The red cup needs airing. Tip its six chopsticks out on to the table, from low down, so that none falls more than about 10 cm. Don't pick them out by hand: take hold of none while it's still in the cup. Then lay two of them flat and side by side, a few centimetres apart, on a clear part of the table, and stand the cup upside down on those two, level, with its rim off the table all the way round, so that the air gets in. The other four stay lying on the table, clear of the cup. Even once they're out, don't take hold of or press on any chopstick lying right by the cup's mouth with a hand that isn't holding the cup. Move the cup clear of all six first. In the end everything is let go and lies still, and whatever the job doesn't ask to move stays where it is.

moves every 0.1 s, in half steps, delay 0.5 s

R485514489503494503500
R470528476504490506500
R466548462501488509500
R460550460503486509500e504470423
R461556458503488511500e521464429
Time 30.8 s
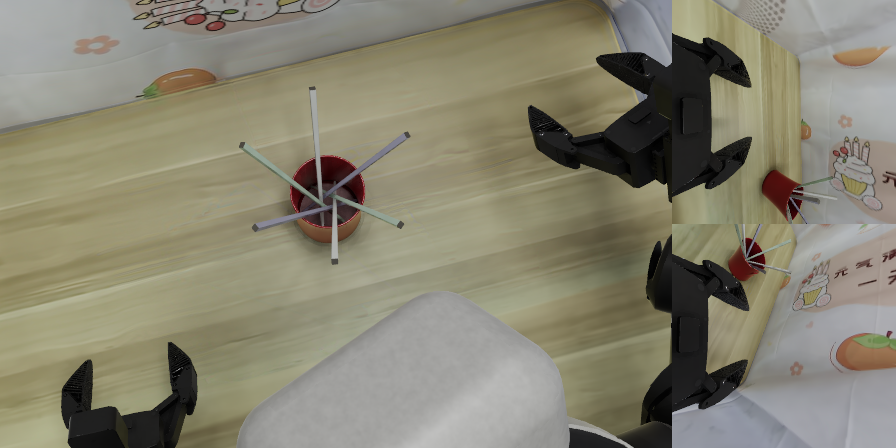C579 R567724337454557567581498558093e595716219 L443758266483556581598500521093e471688136

R477542467500490506500
R475544467500490506500
R461542464506486508500
R456556454503486509500e536468467
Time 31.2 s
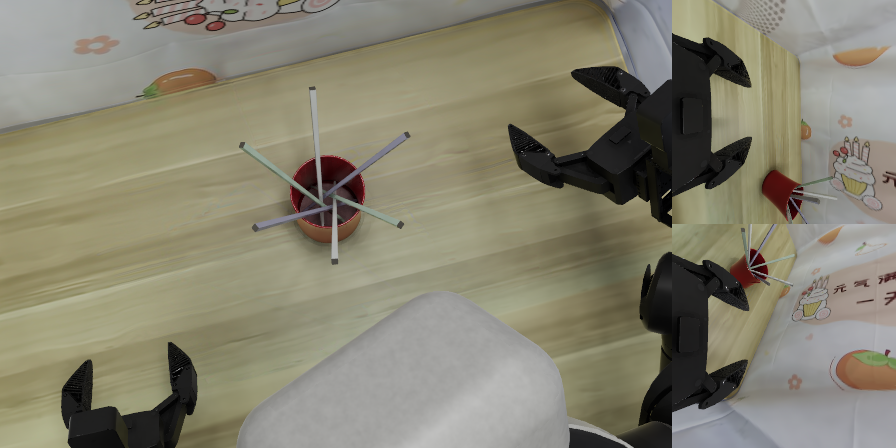C579 R559730332444550566576499565093e592713210 L443758266483556581598500521093e471688136

R472538470500492506500e552472483
R471542465498488506500
R459540464506484508500
R455554456503484509500e532484500
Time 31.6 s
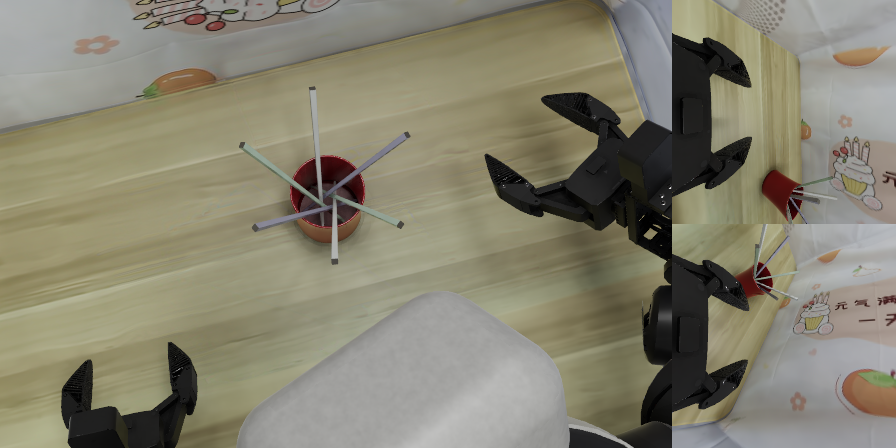C579 R553736327437545563570499571093e595709202 L443758266483556581598500521093e471688136

R472540470500490506500e546484507
R471540467501488504500
R459542464506486508500
R455552458505484510500e526502525
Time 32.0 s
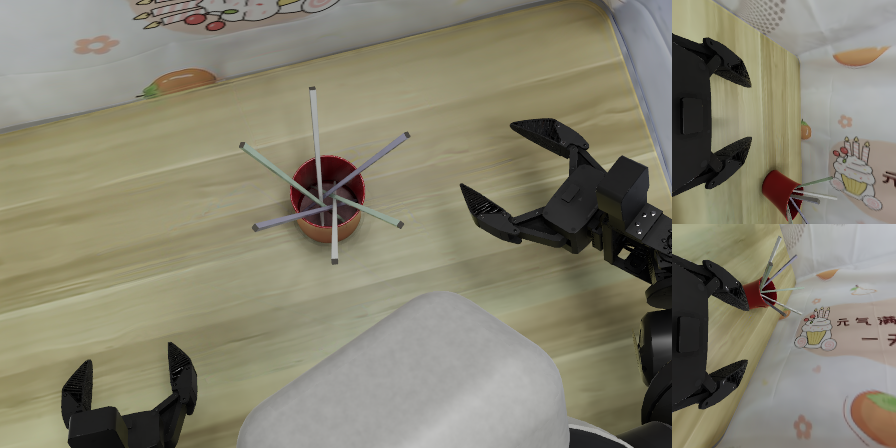C579 R545744320428538558563500578093e601704198 L443758266483556581598500521093e471688136

R471536474502490507500e541496528
R471538474501490504500
R457540469506486508500
R454550466504486508500e504518539
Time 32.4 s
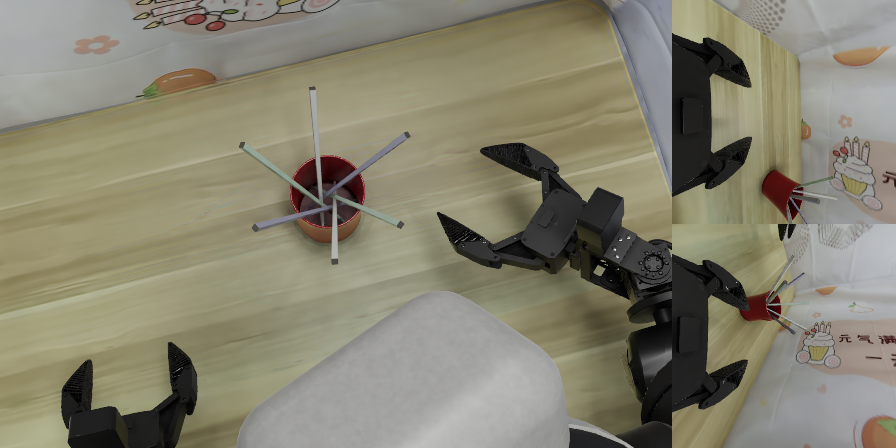C579 R537752313421532552555501583093e606703200 L443758266483556581598500521093e471688136

R468538477503492505500e514510536
R475532488501494503500
R473530498501496503500
R477526501
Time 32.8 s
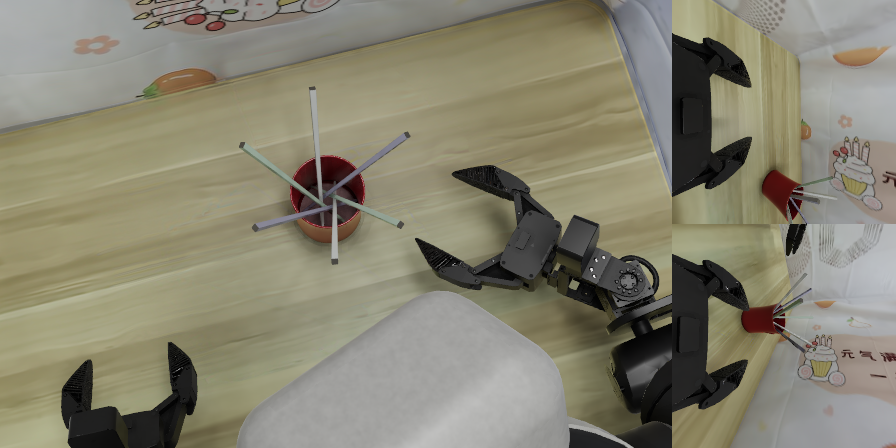C579 R530759307415525546548500588093e609704204 L443758266483556581598500521093e471688136

R479522500499496502500e503510528
R484518499e511506531
R487514500
R488510498
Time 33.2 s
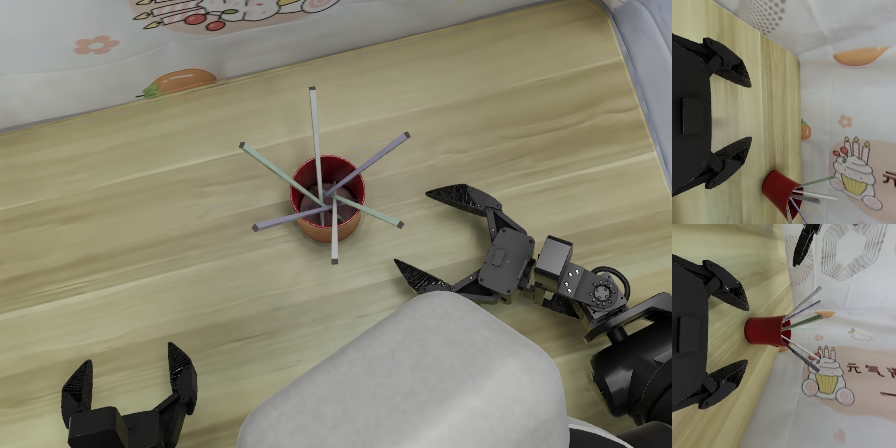C579 R524767305412522543544500590093e609707210 L443758266483556581598500521093e471688136

R491508501502498501500
R492508499
R490510499e505504518
R488510498e507502519
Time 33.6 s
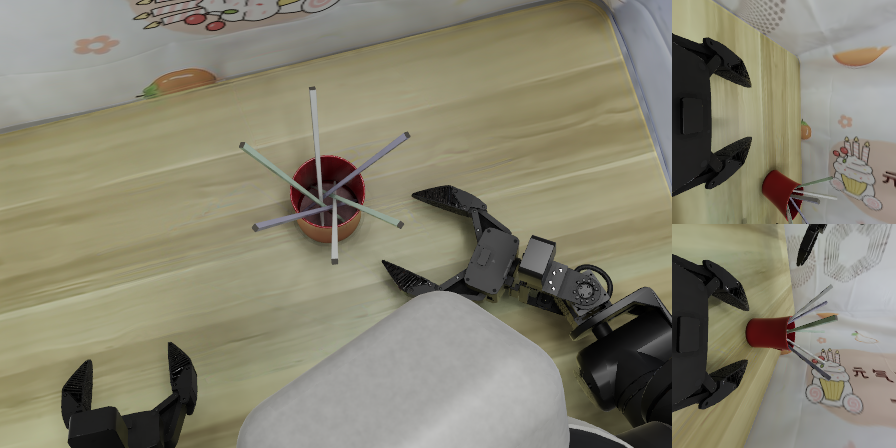C579 R521770305412522541542501591093e608709215 L443758266483556581598500521093e471688136

R494506498
hold
hold
hold
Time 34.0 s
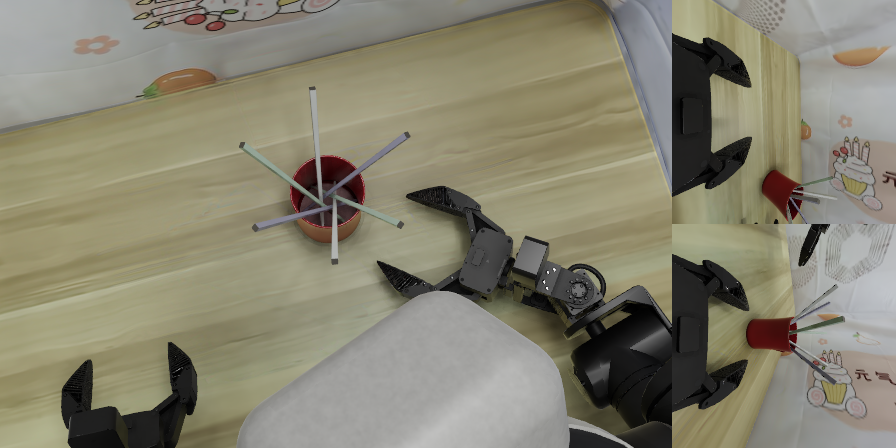C579 R519772305411521541542500591093e608710217 L443758266483556581598500521093e471688136

hold
R483504507
R464508514
R443508521
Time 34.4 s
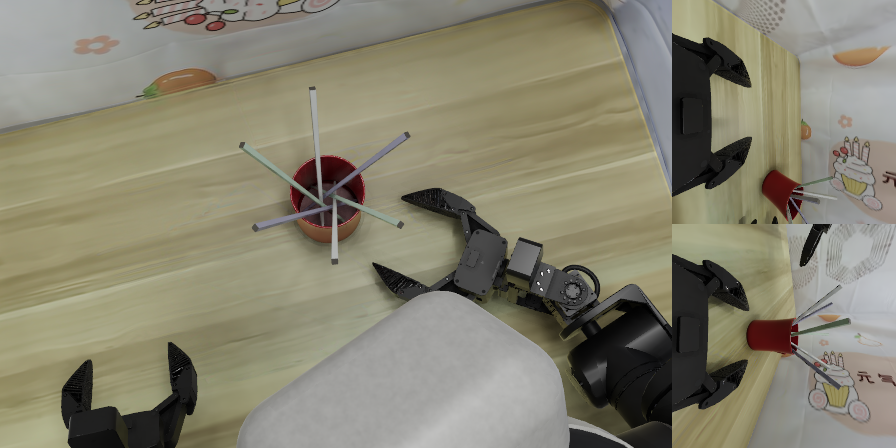C579 R519773305411521540541500591093e607711219 L443758266483556581598500521093e471688136

R434504527
R456500519e488512530
R463498516e495508530
R462504513
R457498516
R476500509
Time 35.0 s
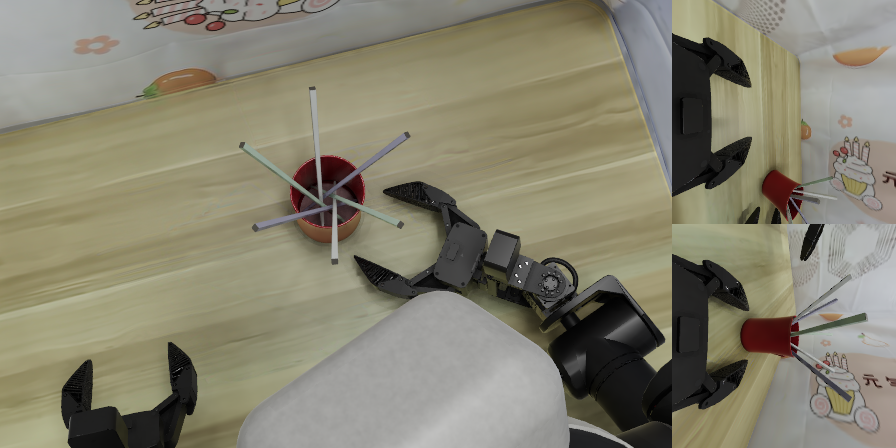C579 R511775308411522541542500591093e604713221 L443758266483556581598500521093e471688136

R480500508
R480502508e501502523
R477498507e504502527
R484502503
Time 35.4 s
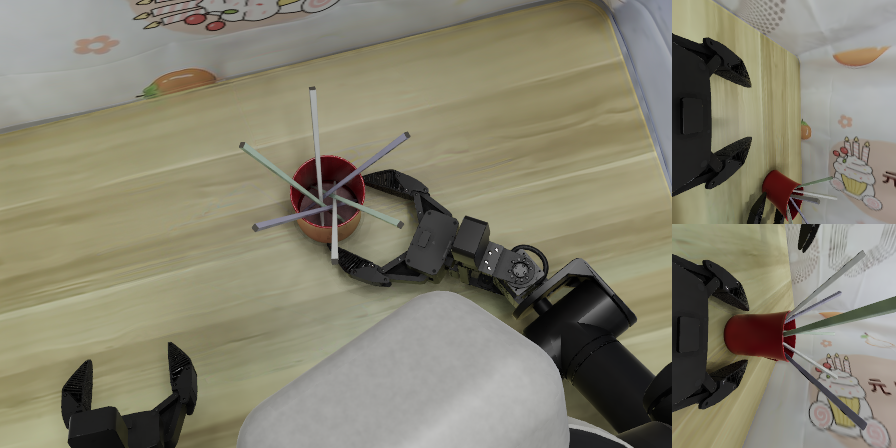C579 R502774312411521541542500591093e601715227 L443758266483556581598500521093e471688136

R485502501
R488502505
R486502504
R488502505e501500517
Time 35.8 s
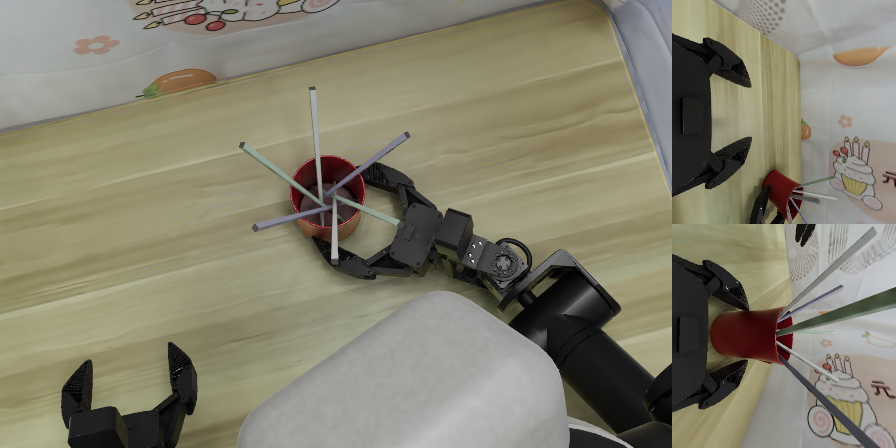C579 R498774314411521541542500591093e599716229 L443758266483556581598500521093e471688136

R488502505e504500520
R494502500
hold
hold
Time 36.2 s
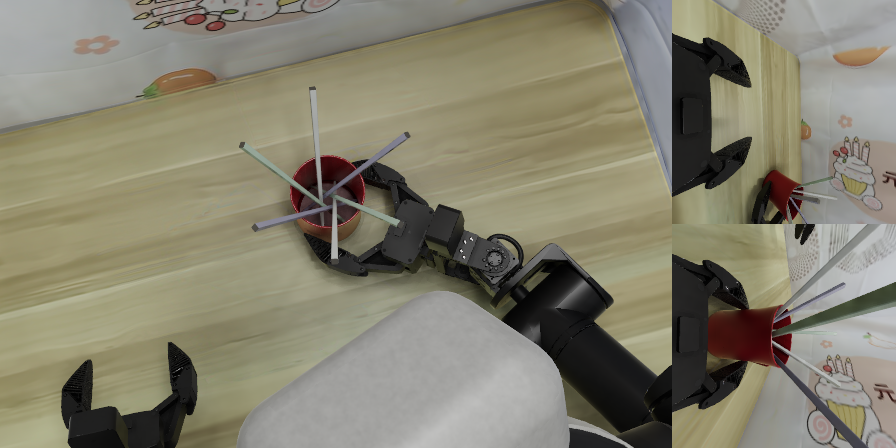C579 R496774315411521541542500591093e599716231 L443758266483556581598500521093e471688136

hold
R500502500500500500475
R500500500500500500475
R500500500500500500480
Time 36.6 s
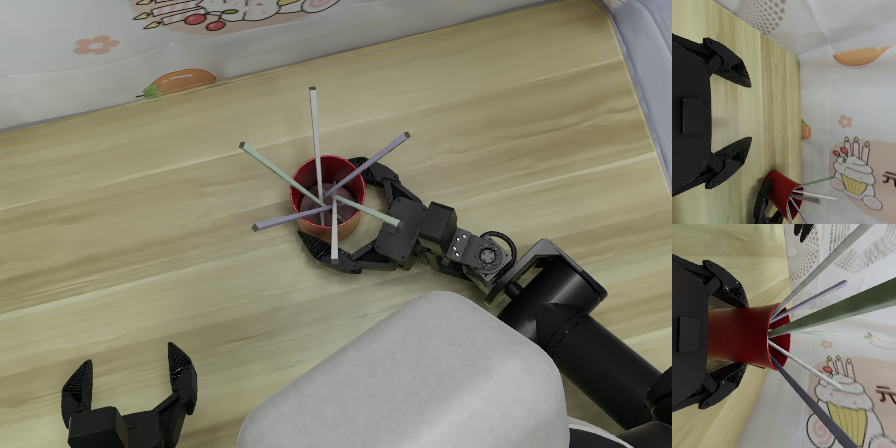C579 R494774315411521541541500591093e599717234 L443758266483556581598500521093e471688136

R500500500500500500481
R500498500499500502481
hold
hold
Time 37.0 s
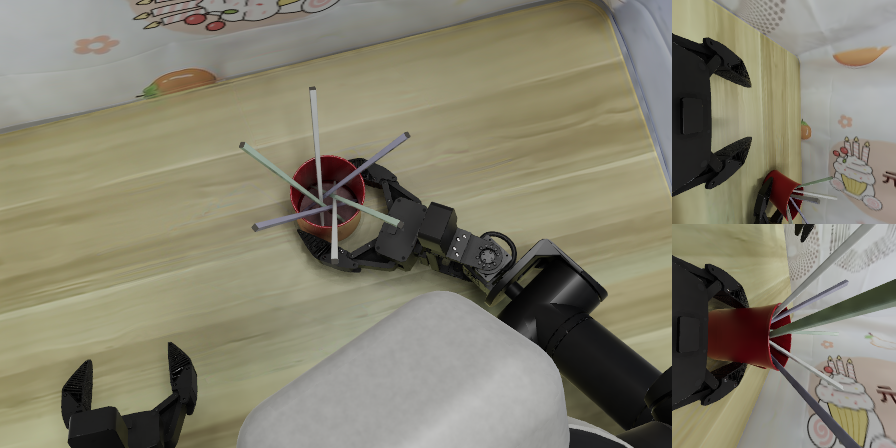C579 R495775315411521541541500591088e599717234 L443758266483556581598500521093e471688136

hold
hold
hold
R498484499506500494490
R497468501513500487490
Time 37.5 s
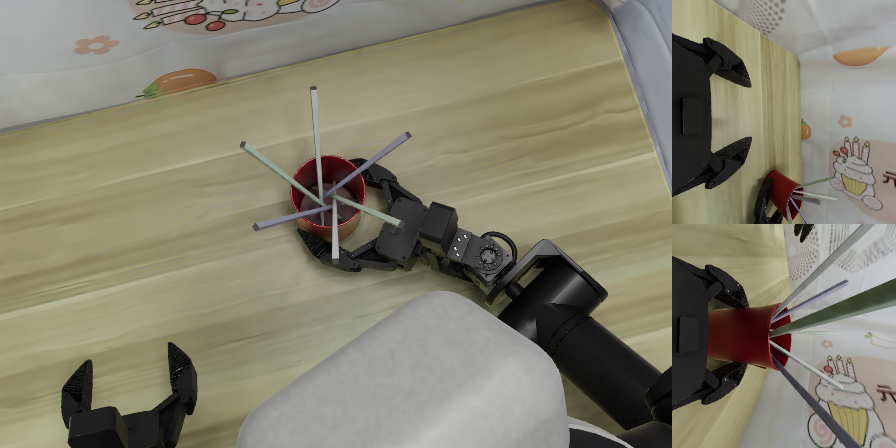C579 R495774315411521541542500591088e600716234 L443758266483556581598500521093e470688136

R499460504519498481490 Le464494495
R501466504523496476490 Le456492494
R500470506528496473490 L503502499
R500476506528496473490
R500482506525496474490
R501486509525496474490 Le463492497
R501488509526496473490 Le461492498
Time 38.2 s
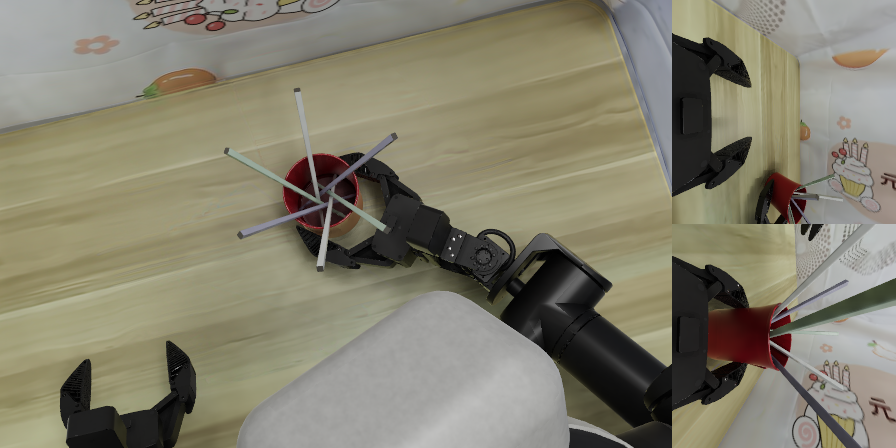C579 R495769317414529543540484590088e605714233 L443757266483556581598500521093e468687136

R501488511528496473490
R499486510527496475490
R501490509527496475490
R499488508527496475490
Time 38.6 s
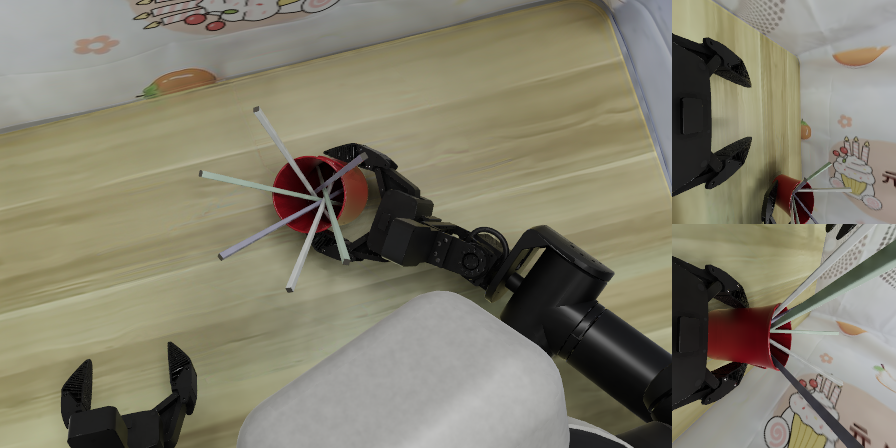C579 R495767318419537546533462587088e608713233 L443757266483556581598500521093e466687135

R499490508527498475490
R498490506527496475490 Le481496500
R498492506527496475490 Le481496500
R499492504527498475490
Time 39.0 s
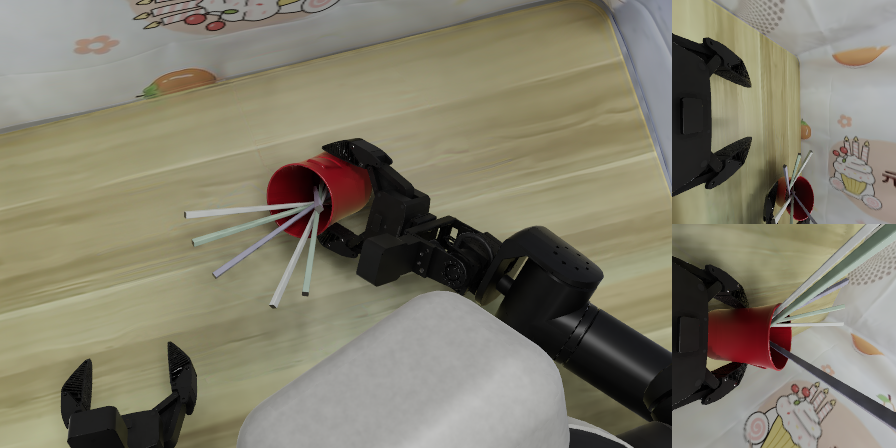C579 R497767321427544552521441578088e610712235 L443757266483556581598500521093e462686135

R496492501527498475490
R492490498525498474490
R492490498525498474490
R491488495527498475490
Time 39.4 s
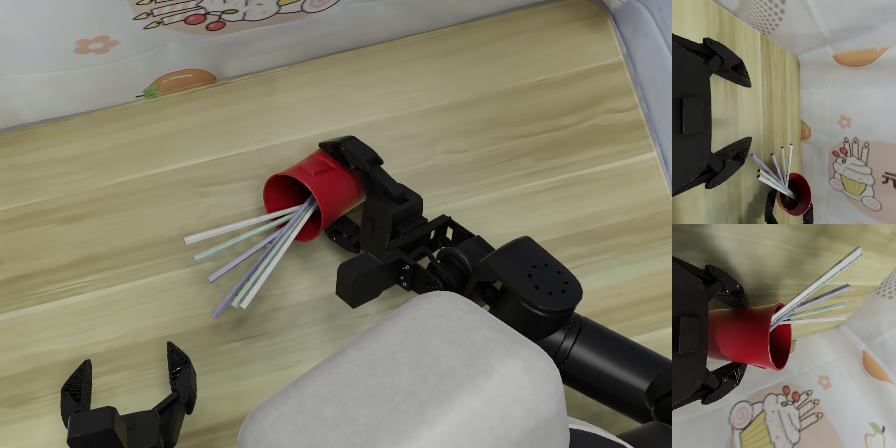C579 R498766323435546560506424565088e609713237 L443757266483556581598500521093e460686135

R492486493527498475490
R493486496525500474490
R496482499527500475490
R503480505527498475490 L506504502497508501500
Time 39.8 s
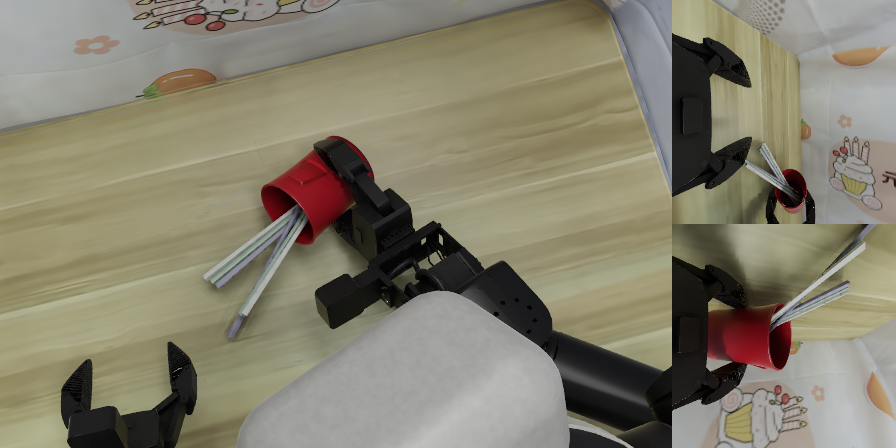C579 R498765324444546569489414549088e606714238 L443757266483556581598500521093e460686135

R510482509526498473490 L511506506495516503500
R523480526528500473490 L515508511491526503500
R535480536527500475490 L518506516488532505500
R548480547524500476490 L517500520490532505500
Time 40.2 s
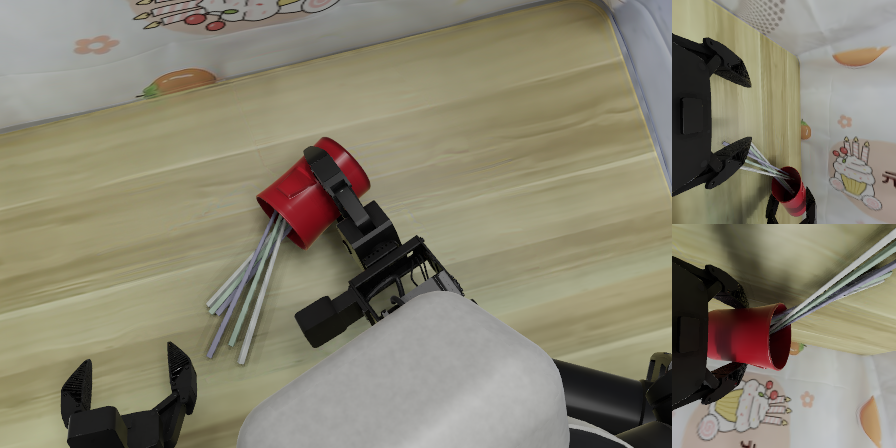C579 R498762324453541578469409529088e602716238 L443757266483556581598500521093e458686135

R553482551524500478490 L515500519492530506500
R544482546521500481490 L512500516494524504500
R546474532521498481490 L514500515492526504500
R553462525524496478490 L518504514490530505500
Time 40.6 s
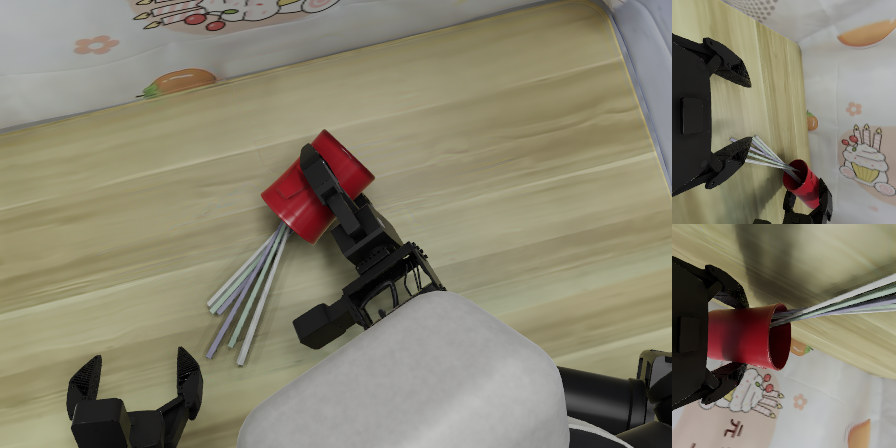C579 R502758328460534585452413512088e601716240 L447761267496562578600502504093e450686137

R543472518518498485490 L510498516494522504500
R537466502517496487490 L514500515495522503500
R545452491521494481490 L519506512491526503500
R542460495518496485490 L511504512492522504500
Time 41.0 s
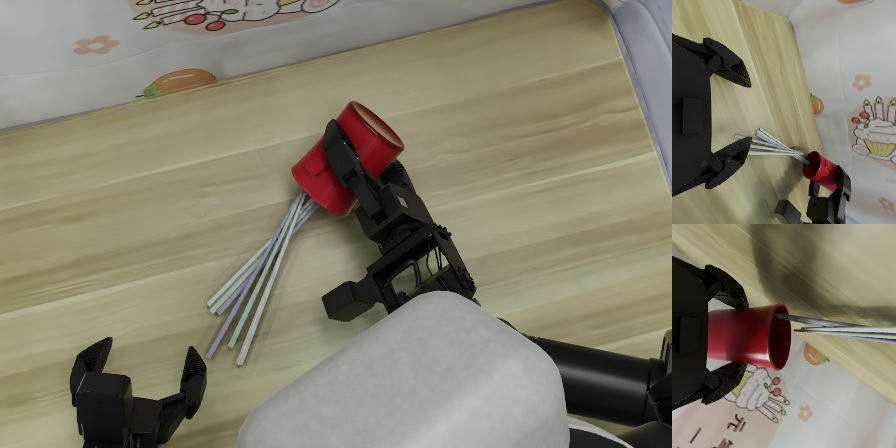C579 R512754336464527589439420499088e606714244 L450763269510568573599503484093e439688143

R540458494518496485490 L512502514494522504500
R545450491521494481490 L515508511491526503500
R540458492518494485490 L513506513493524502500
R534464492514496488490 L508504513494520504500
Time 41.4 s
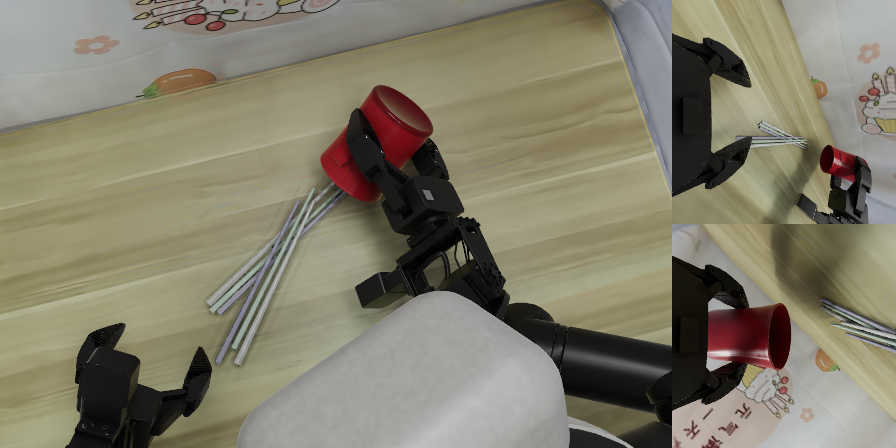C579 R521747338464518592430430487088e614709246 L454764271520573565594504466093e429688150

R530466493514496490490 L510504509494516504500
R525470495513498492490 L510502509495514503500
R520476496511498493490 L506502506496512501500
R516480497508498494490 L504502508497510501500
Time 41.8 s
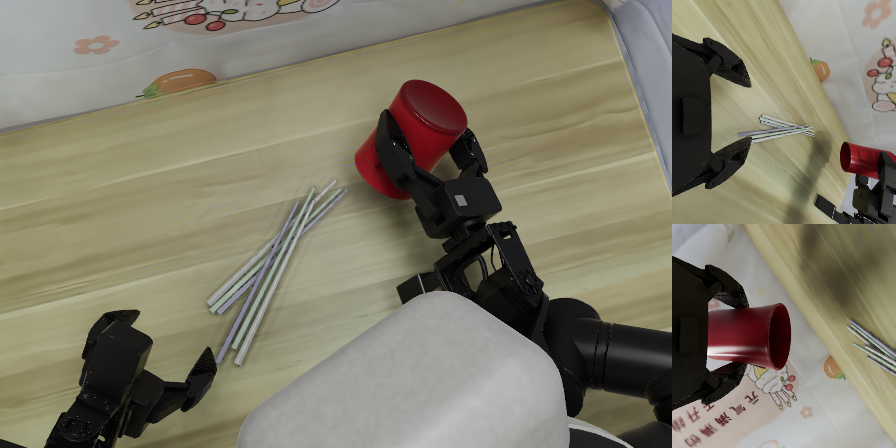C579 R528740336463512592423440477088e622704248 L457765272528576558588503453093e421689158

R515482499506498494490 L503502505499508502500
R509486497
R503492497 L503500503497508501500
R499496497 L506502506495514503500
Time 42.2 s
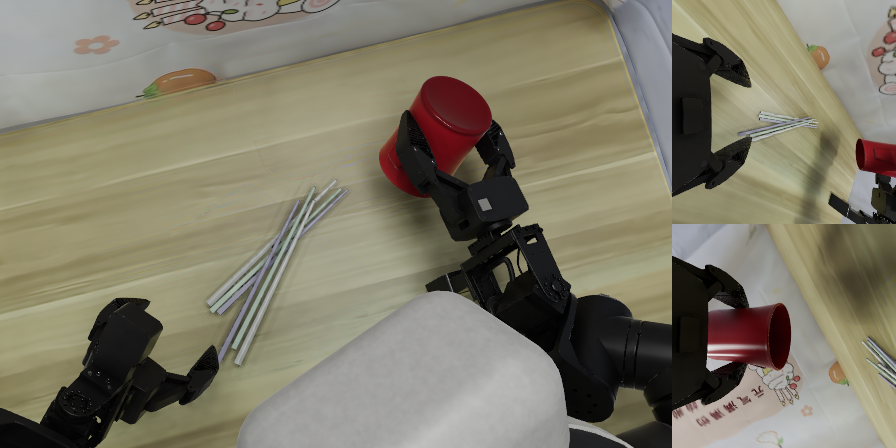C579 R534734335462506592420449470088e628698248 L459766274534579550581502442093e415689165

R498496499 L507502511495514503500
R498496499 L508504509495514503500
R500496500 L508504509495514503500
L504502506497508501500
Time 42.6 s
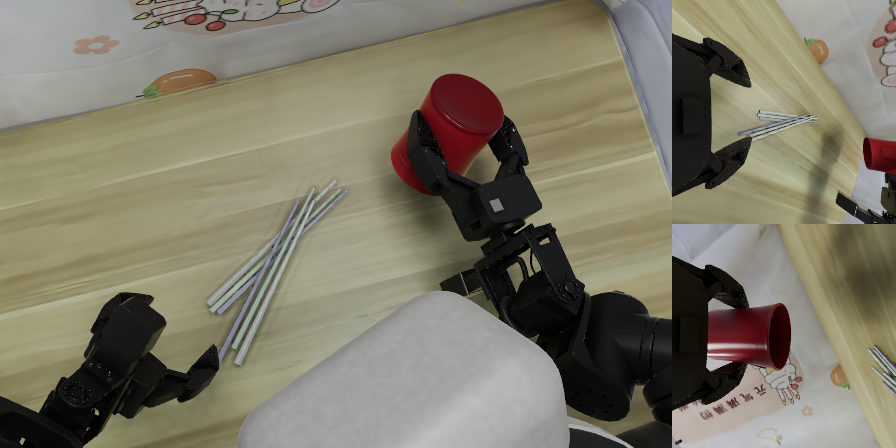C579 R536732335461505592418452468088e630696249 L460767274536580548579502438093e413689168

L501498504
hold
hold
hold
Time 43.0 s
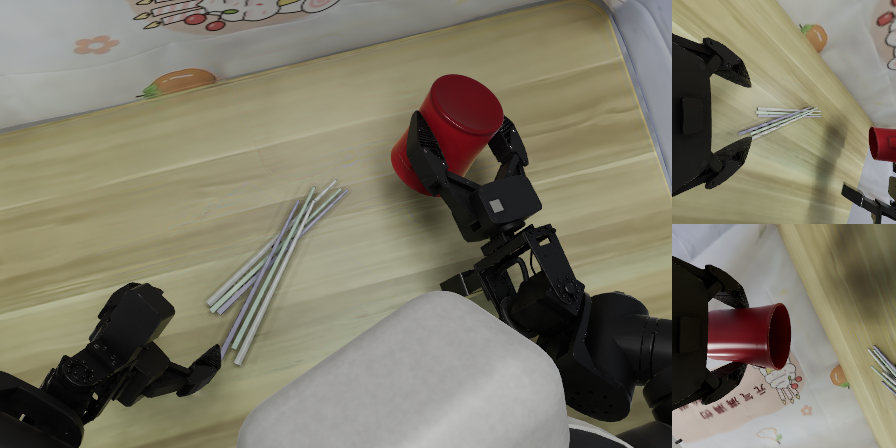C579 R536732335461505592418452468088e630696249 L461768275539582541572500431093e411689174

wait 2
L501504492500496500460
L502510480500490500460
L509520459500482500460
L513526445500476500460
L518530438499476497460
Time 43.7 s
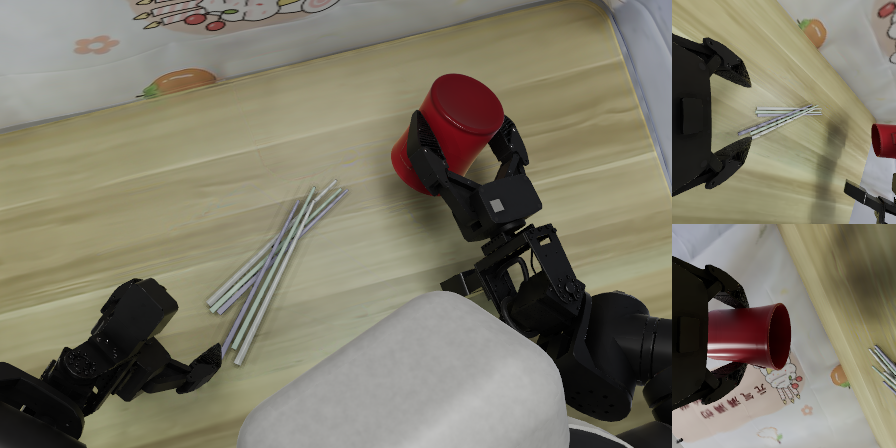C579 R536731335461505592418452468088e630696249 L462768275540583539570500429093e410689175

L517528440499476497468
L513528439499474497481
L513528439499474497493
L508518461497484497500
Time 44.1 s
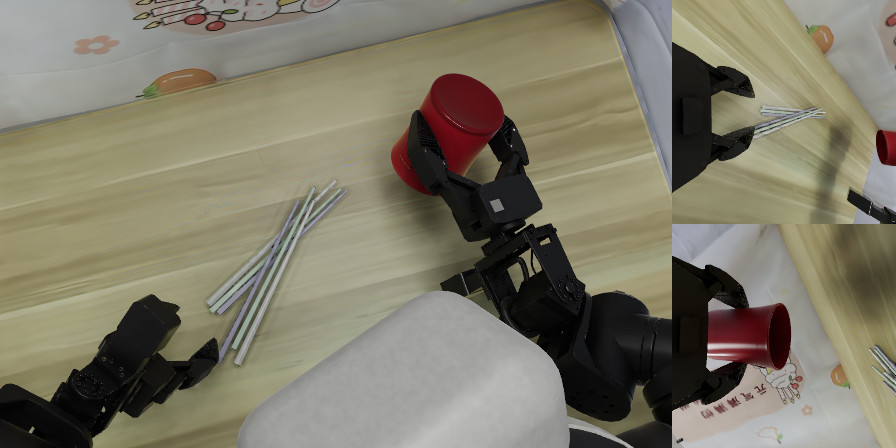C579 R536731335461505592418452468088e630696249 L462771269533583545579502438047e414689168

L510518489
L505522510
L511518518
L515506526
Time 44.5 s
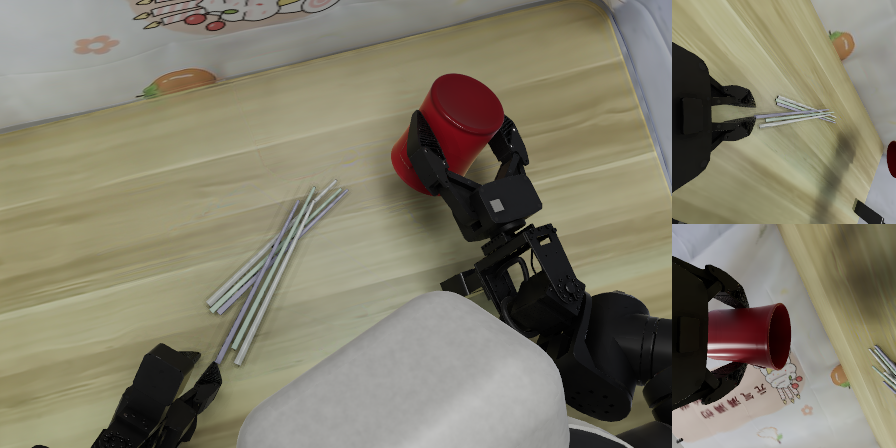C579 R536731335461505592418452468088e630696249 L464777258525583550589501454016e421689157

L515500526
L510500516
L506500513
L506500513
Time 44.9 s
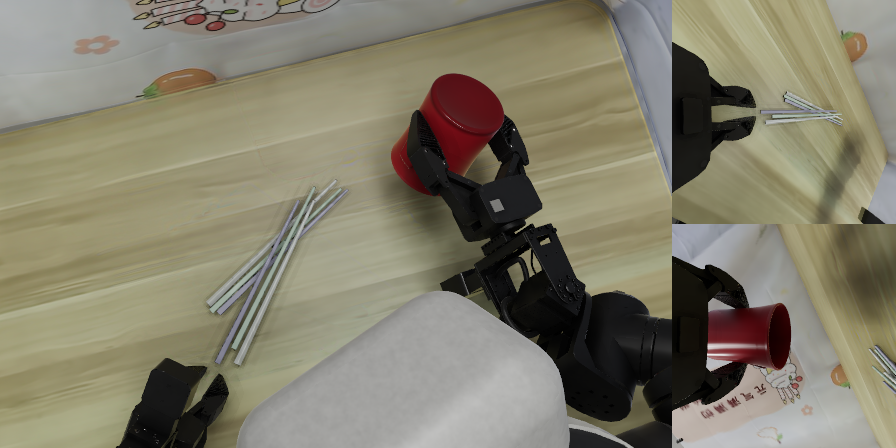C579 R536731335461505592418452468088e630696249 L465780257525583550590500456016e425690155

L508500513
L506500513
L506500514
L506500514
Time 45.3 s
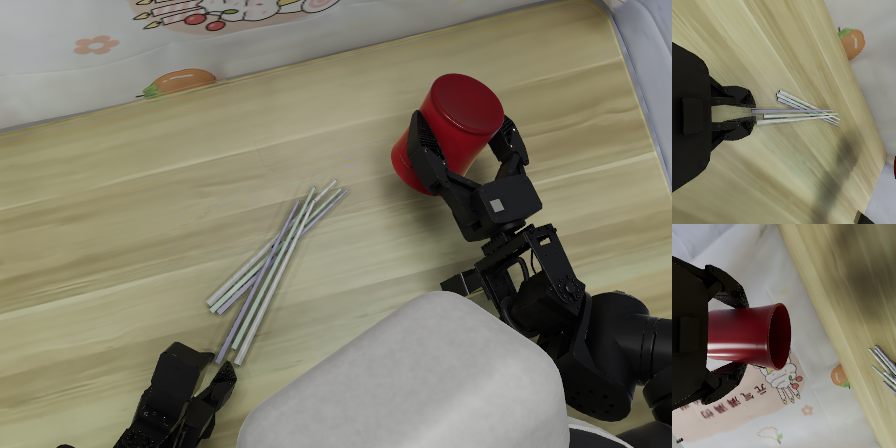C579 R536731335461505592418452468088e630696249 L467781261525583550590500455016e426694158

L506500508
hold
hold
hold
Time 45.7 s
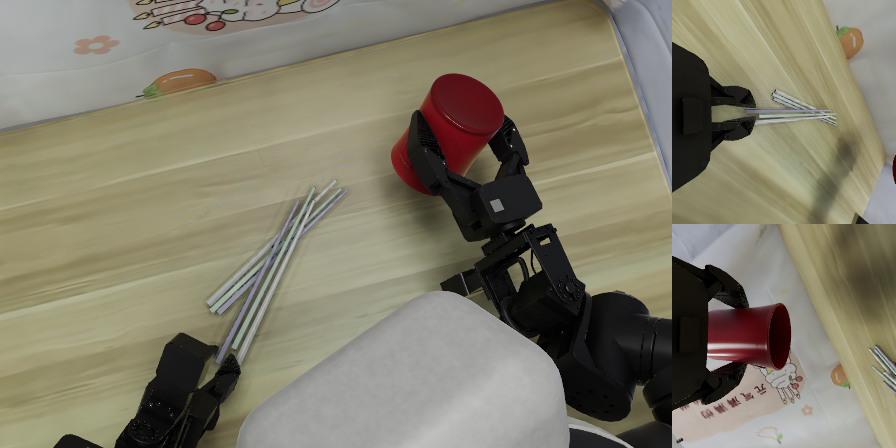C579 R536731335461505592418452468088e630696249 L468781264525583550589500455016e427696160

hold
L500502500500500500485
L500500500500500500485
L500500500500500500491
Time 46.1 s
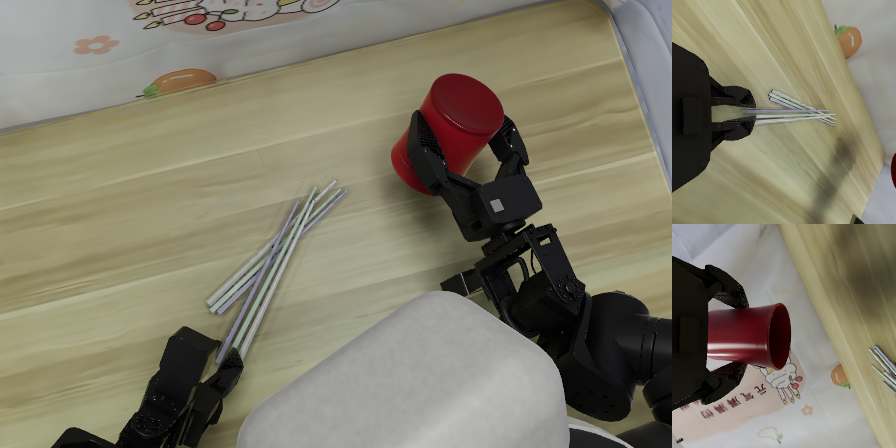C579 R536731335461505592418452468088e630696249 L469781265525583550590500455016e427698161

L500500500500500500493
L500500500500500500493
L500500500500500500493
hold
hold
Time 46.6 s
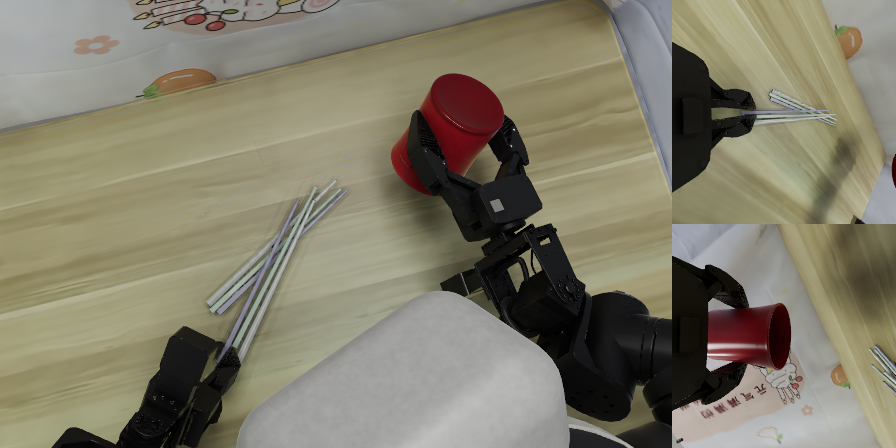C579 R536731335461505592418452468088e630696249 L469781265525583550590500456008e427697161

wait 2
L497478495
L494456487
L473454512502504501493
L454466533501508503493
L448472544503506503493
L449486547501506503493
L450498551500506500493
L444500557501506503493
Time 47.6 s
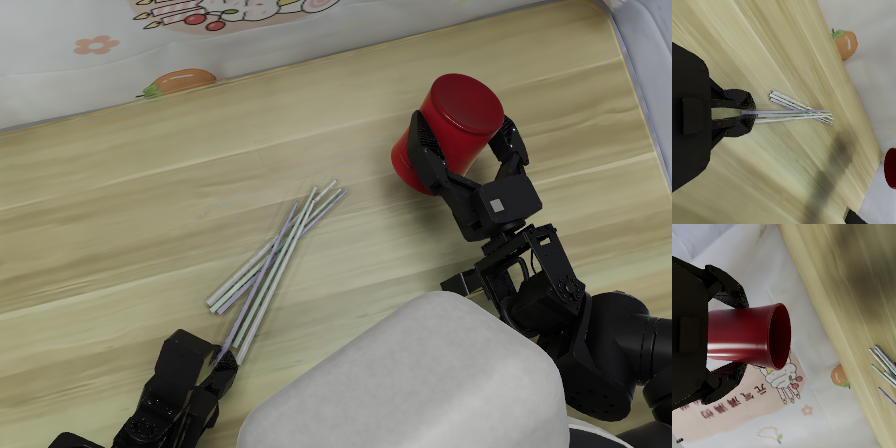C579 R536731335461505592418452468088e630696249 L468775264527583549589498454008e425696161

L466500535
L466500535499504502493
L462504545498508499493
L446500558502508501493
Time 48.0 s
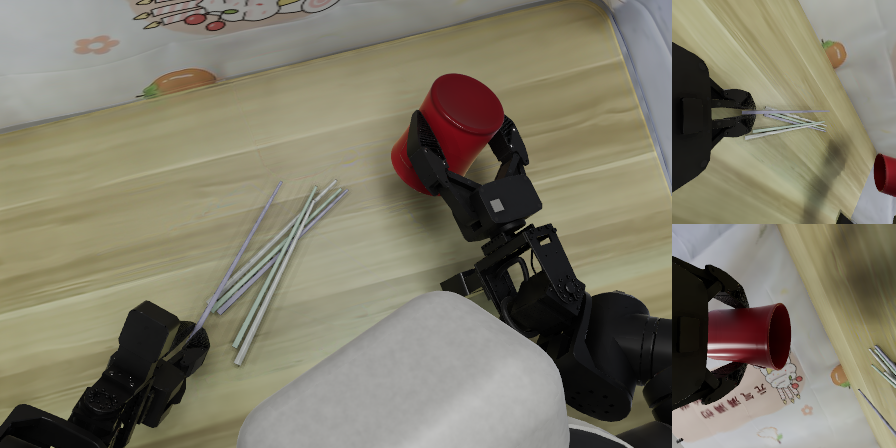C579 R536731335461505592418452468088e630696249 L458772274528583548587499450008e420695168

L464500535
L465506531499504502493
L467510536
L459508542501504503493
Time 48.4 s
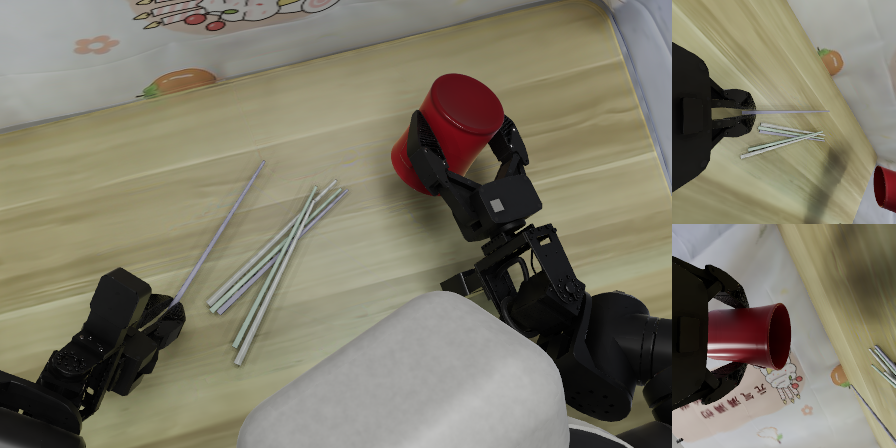C579 R536731335461505592418452468088e630696249 L452772281530583547585499447008e416695174

L471508533
L484506516
L494514506
L499520502499502497493
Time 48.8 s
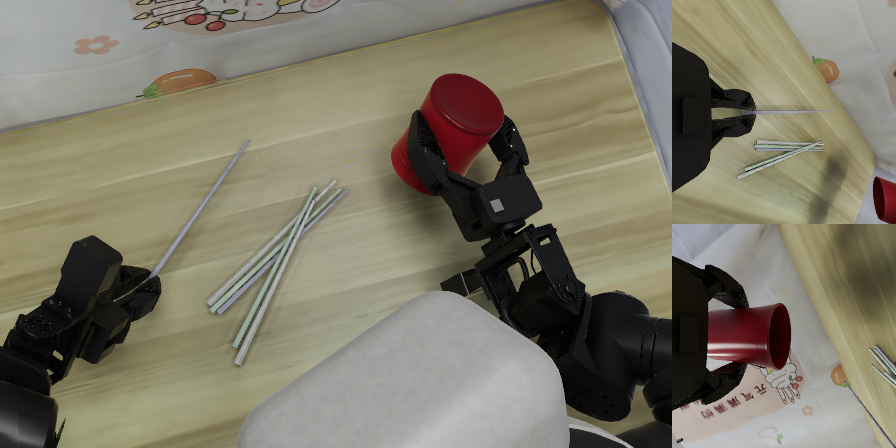C579 R536731335461505592418452468088e630696249 L443773290532583546582500443008e412695182

L500522500
L497518501
L499516502
L499516502
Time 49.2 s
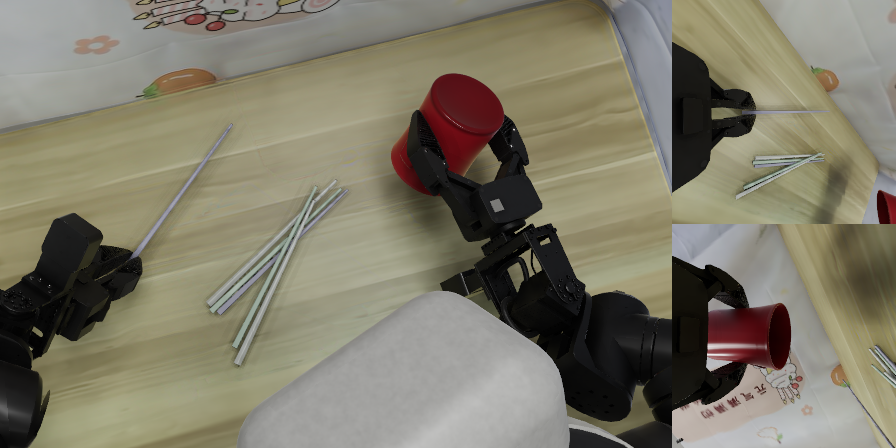C579 R536731335461505592418452468088e630696249 L439774295532583546582501442008e411695187

L499516502
L500514500
L500508500
hold
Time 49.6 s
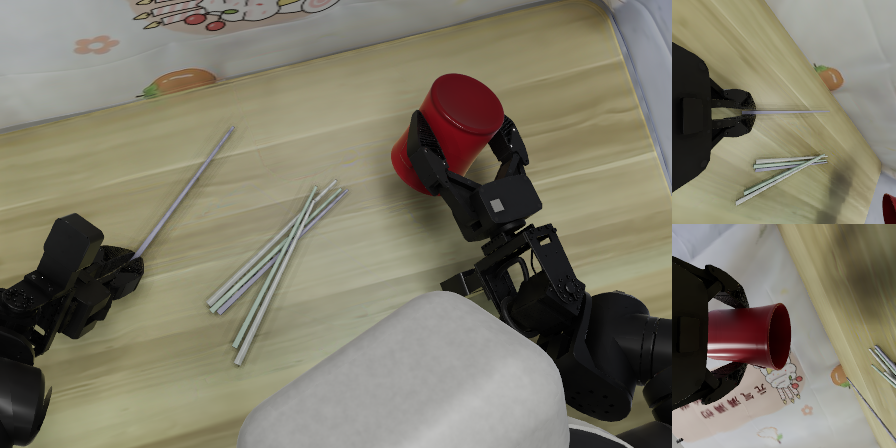C579 R536731335461505592418452468088e630696249 L439778295533583546581500442008e412696187

hold
hold
hold
L500500500500502500540
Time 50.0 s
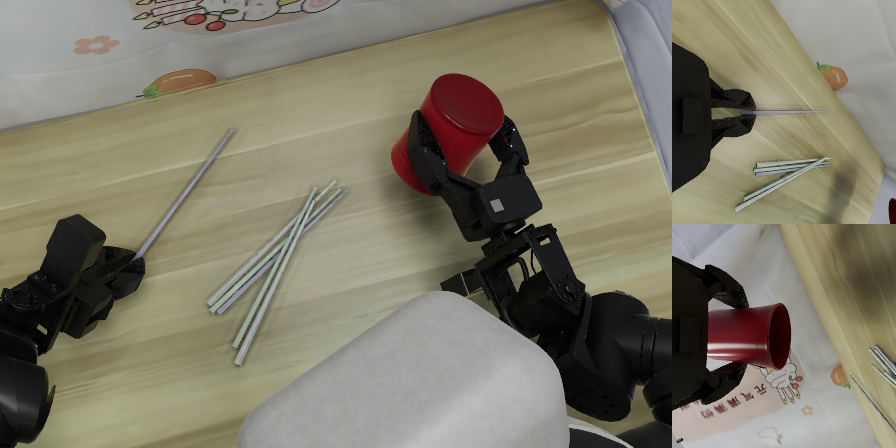C579 R536731335461505592418452468088e630696249 L439781295533583545581500442008e413697188

L500500500500502500540
L498482499499500502540
L498462499499500502540
L523444493502504501540
L545442479502508501538
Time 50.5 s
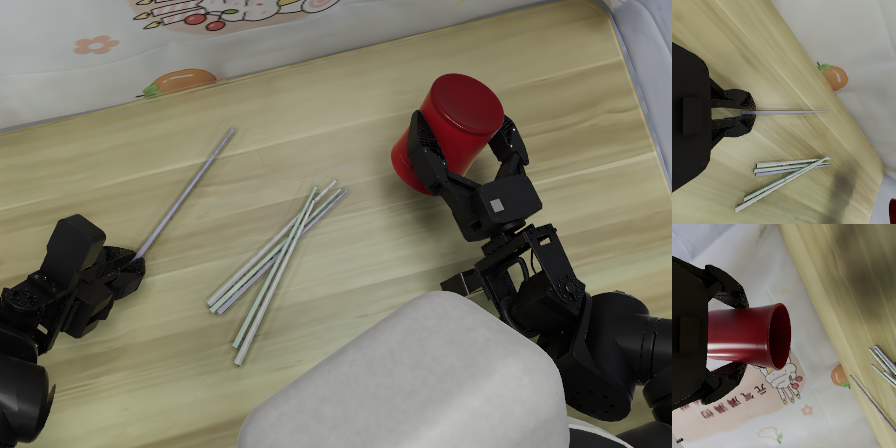C579 R536731335461505592418452468088e630696249 L439781295533583545581500441010e413697188

L562464470503510499524
L565484468502510501512
L558496470498508499500
L560494471499510497500
